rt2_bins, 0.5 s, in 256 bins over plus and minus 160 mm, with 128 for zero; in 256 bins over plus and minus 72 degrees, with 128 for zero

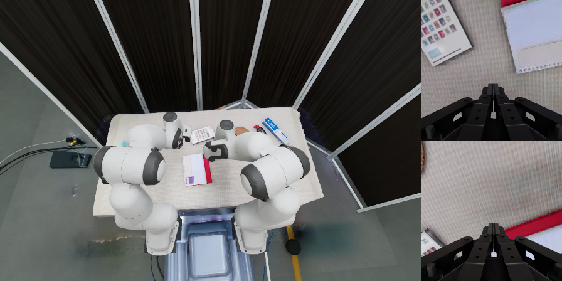R 405 -70 106, 3 9 -100, -96 27 0, 1. L 464 159 106, 7 -4 -100, -99 9 -7, 1. Camera -134 -10 1260, 47 -1 -88, -1 -100 1

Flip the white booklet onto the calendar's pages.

0 229 126 121 132 112 158 254 157 109 121 118 118 174 255
